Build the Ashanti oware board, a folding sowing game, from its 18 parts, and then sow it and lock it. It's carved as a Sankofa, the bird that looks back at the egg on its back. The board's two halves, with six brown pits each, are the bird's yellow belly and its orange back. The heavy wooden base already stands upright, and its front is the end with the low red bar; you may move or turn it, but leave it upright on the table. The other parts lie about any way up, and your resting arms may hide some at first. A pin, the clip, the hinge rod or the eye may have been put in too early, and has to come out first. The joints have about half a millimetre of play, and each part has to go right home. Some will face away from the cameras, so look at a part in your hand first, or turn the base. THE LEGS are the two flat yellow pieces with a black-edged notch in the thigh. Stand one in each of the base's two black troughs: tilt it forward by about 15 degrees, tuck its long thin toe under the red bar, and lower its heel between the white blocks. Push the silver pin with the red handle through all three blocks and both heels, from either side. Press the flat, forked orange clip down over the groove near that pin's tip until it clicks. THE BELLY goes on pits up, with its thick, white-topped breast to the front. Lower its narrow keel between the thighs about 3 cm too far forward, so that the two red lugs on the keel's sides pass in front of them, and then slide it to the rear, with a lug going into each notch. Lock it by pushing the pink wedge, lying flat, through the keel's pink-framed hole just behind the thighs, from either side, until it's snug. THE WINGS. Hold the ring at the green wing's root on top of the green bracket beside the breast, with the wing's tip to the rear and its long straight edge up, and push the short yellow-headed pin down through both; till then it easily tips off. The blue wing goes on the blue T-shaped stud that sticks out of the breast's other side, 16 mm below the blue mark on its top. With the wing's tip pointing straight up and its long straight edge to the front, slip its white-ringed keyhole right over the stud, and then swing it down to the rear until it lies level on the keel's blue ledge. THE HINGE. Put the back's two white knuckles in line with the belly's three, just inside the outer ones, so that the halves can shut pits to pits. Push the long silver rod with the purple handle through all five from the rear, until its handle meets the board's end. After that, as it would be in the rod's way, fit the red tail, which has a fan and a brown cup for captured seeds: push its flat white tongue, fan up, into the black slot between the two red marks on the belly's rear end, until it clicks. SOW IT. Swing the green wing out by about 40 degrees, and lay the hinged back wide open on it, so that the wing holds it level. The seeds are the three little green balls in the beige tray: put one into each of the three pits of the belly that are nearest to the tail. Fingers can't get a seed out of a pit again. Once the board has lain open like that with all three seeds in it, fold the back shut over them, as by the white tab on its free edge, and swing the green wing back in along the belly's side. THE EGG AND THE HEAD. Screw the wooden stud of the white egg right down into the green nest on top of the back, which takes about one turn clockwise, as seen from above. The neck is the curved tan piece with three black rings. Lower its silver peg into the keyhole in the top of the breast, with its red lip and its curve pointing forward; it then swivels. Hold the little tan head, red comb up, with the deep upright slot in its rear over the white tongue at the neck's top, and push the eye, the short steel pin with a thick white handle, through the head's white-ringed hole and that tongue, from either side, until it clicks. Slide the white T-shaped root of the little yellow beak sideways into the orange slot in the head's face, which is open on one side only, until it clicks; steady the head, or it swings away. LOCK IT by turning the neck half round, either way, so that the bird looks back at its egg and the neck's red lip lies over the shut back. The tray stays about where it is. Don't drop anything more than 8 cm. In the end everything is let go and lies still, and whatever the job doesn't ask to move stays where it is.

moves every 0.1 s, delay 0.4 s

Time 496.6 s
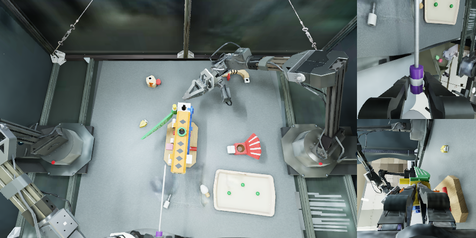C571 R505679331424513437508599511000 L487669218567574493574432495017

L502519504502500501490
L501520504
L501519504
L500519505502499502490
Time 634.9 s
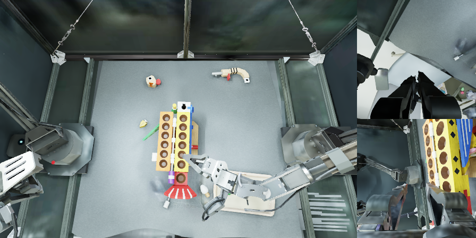C571 R505658275416537539535593486030 L418632250518595474583499556000

L502503498
L501502499
hold
hold
hold
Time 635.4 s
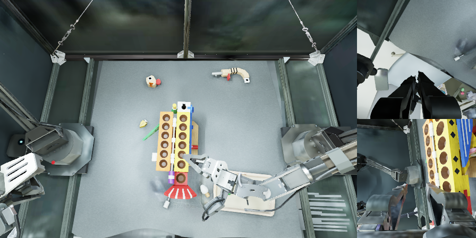C571 R505658275416537539535593486030 L419633249518595475583499556000

hold
R505497499499501499500
R510493498498503499500
R514495499495506498500
R516500500493507497500
R518508502490510494500
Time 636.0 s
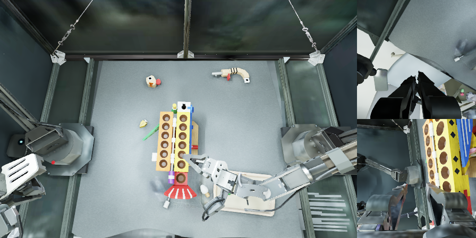C571 R506658275416538539535593486030 L419634249518595475583500556000

R519513503488511493500
R520519501486512491500
R520522500485513490500
R521524497485513490500
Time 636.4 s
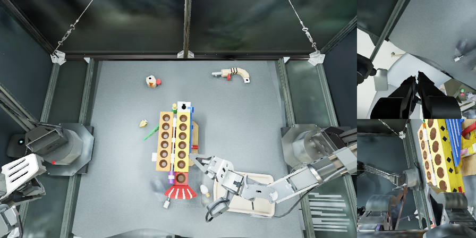C571 R512658275422546543538589473030 L419634249518595475583500556000

R521526495485513489500
R521527493485512489500
R521527491485512488500
R521528489485512488500
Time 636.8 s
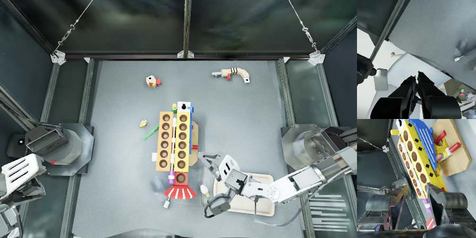C571 R518664275434560545541579454030 L419634249518595475583500556000

R522530489486512487500
R522529486485512487500
R521528486485512487500
R521527484485512487500
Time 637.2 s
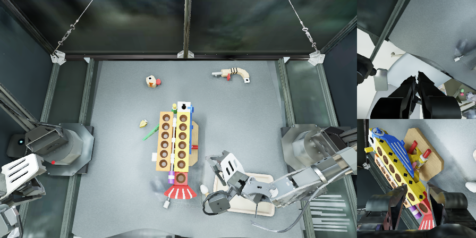C571 R527673272451577540541561432030 L419634249518595475583500556000

R521527483485513487500
R520525480485512487500
R520525479485512487500
R519523478485512487500
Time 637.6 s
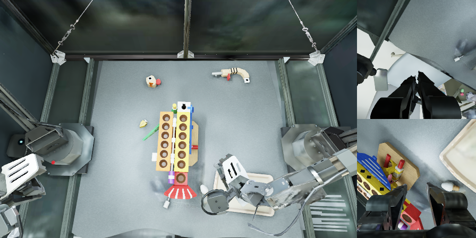C571 R534681266465588531539544419030 L419634249518595475583500556000

R517522478486512488500
R515522479487511489500
R513521480488510490500
R511523483490509492500
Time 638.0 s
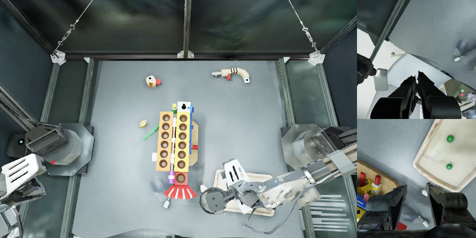C571 R541688258482597517531522408030 L419634249518595475583500556000

R509525486492509493500
R507527492495506494500
R507528498497504495500
R506521502499502497500
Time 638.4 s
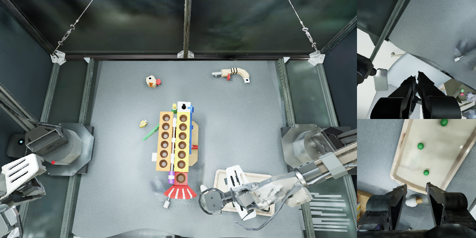C571 R545694250494600503521504402030 L419634249518595475583500556000

R505519503
R505519504
R504518504
R505517504
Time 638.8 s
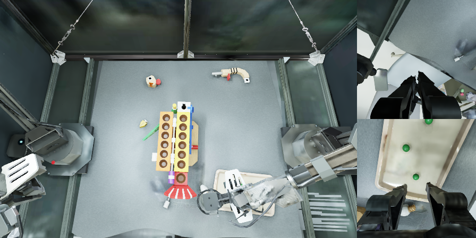C571 R546700248497600499518500402030 L419634249518595475583500556000

R505516503
R506515504
R505514504
R505515504
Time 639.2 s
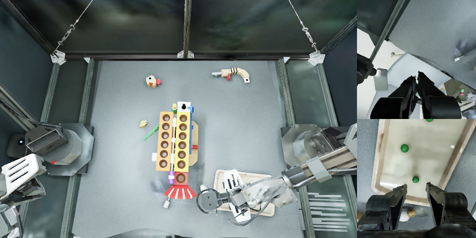C571 R546703248497600499518500402030 L419634249518595475583500556000

R505514504
R505511504
R506509504
R505508504
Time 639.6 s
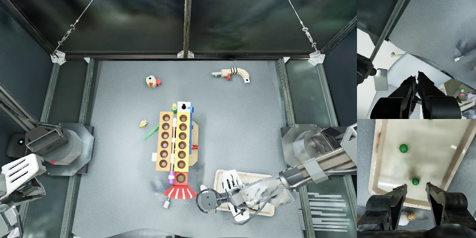C571 R546706248497600499518500402030 L419634249518595475583500556000

R506508504
R504506504
R502503502
R501502501
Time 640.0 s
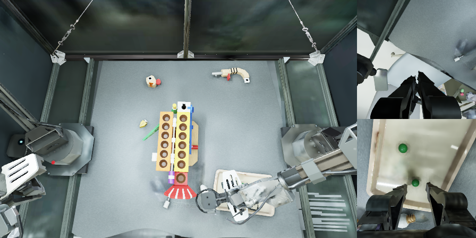C571 R546708248498600500518500402030 L419634249518595475583500556000

hold
hold
hold
hold
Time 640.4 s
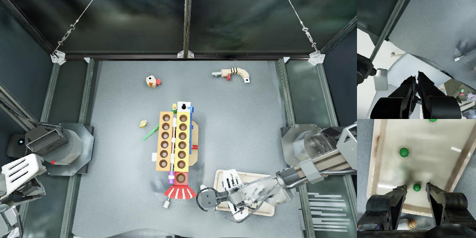C571 R547709249499600500517500401030 L419634249518595475583500556000

R500499500500500500470
R501500500500500500470
R500499499500500500483
R500500499500500500489
R500500499500500500489
R500499500500500500489
